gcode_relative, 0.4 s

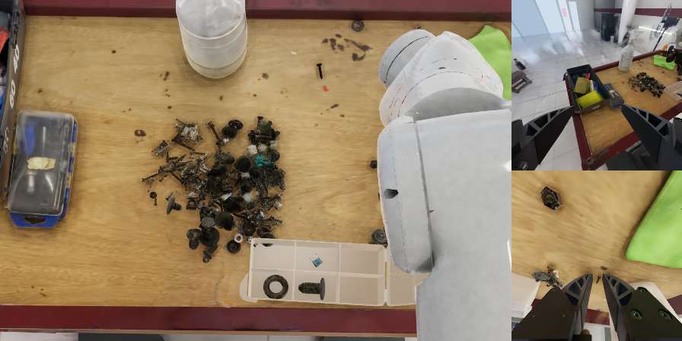R 357 -264 12, -35 -21 -91, 52 -85 0, 15. L 259 414 233, 75 -30 -59, -39 -92 -2, 90. Camera 162 -24 918, 26 0 -96, 2 -100 0

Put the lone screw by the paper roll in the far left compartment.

T1 G91 G1 X0.7 Y-2.3 Z0.0 A-0.2 B-0.2 C-0.4 S0.0
